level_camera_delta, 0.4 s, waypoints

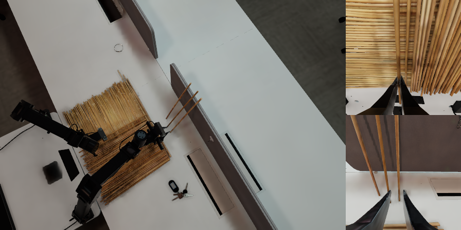R -49 1177 206, 80 41 45, 50 -1 -87, 25. L -469 1249 140, 0 100 2, 52 1 -85, 5. Camera 1303, -1 97 24, 100 1 0

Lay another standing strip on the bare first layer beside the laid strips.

R504501501500501499501 L492504497499499502495
